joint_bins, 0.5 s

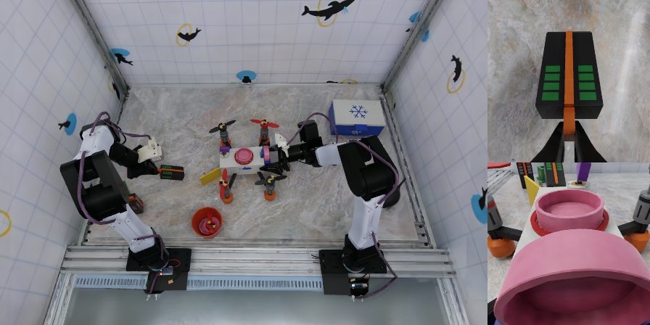R joints 19 114 54 15 -66 -41, 332 -28 82, -2 95 -30, 100 2 -1, 75. L joints 23 101 71 -72 28 100, 275 340 96, 3 -50 -87, -96 -26 12, 7. Camera -172 14 950, 49 2 -87, 1 -100 -2

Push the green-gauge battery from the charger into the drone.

128 128 128 128 128 128 95 117 150 109 151 183 151 0
